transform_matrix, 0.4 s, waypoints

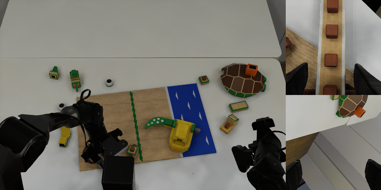R 256 -358 221, 78 -31 -54, 63 42 66, 75. L 235 106 44, -20 -20 -96, -71 71 0, 54. Camera -239 -34 1082, 58 3 -82, 6 -100 0
right matrix: -0.019 0.627 0.779 0.256 0.854 0.415 -0.314 -0.358 -0.520 0.659 -0.543 0.221; gripper: 0.075
left matrix: -0.679 -0.707 -0.198 0.235 -0.679 0.707 -0.196 0.106 0.279 0.001 -0.960 0.044; gripper: 0.054

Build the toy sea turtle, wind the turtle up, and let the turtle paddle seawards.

right matrix: -0.019 0.732 0.681 0.292 0.970 0.179 -0.165 -0.292 -0.243 0.657 -0.713 0.207; gripper: 0.076
left matrix: -0.641 -0.751 -0.159 0.242 -0.718 0.660 -0.219 0.128 0.269 -0.026 -0.963 0.091; gripper: 0.056
